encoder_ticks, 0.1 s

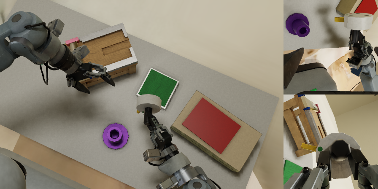R joints -77 45 -3 85 -60 33 33, 347 -105 232, 58 81 -7, 29 -12 95, 24. L joints 45 -45 3 -108 -162 32 -71, 349 48 306, -6 -65 -75, 40 -71 58, 101. Camera 140 -180 1380, 22 10 -97, 41 -91 0
1172,2555,2012,3016,1362,2421,2422,24,2556,1540,2083,816,210,2417,1244,101

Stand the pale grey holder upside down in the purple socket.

1246,2595,1948,2942,1177,2401,2585,0,2540,1555,2106,817,208,2412,1259,101
